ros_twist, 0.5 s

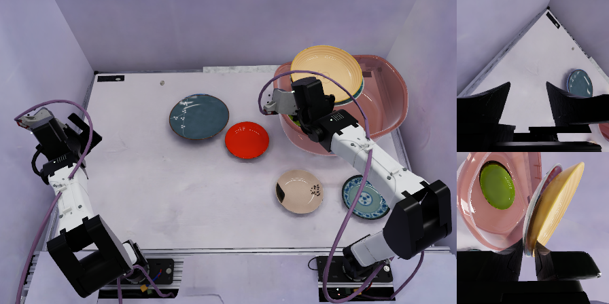R 405 -232 257, 83 -21 -52, 51 -13 85, 20. L 328 467 183, 76 34 -55, 57 -75 32, 82. Camera -171 20 961, 51 2 -86, 0 -100 -3

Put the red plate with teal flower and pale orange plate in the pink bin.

right_twist: {linear: {x: -0.016, y: 0.014, z: -0.074}, angular: {x: -0.01, y: 0.27, z: 0.13}}
right_gripper: {position: 0.000}
left_twist: {linear: {x: 0.000, y: 0.000, z: 0.000}, angular: {x: 0.00, y: 0.00, z: 0.00}}
left_gripper: {position: 0.083}
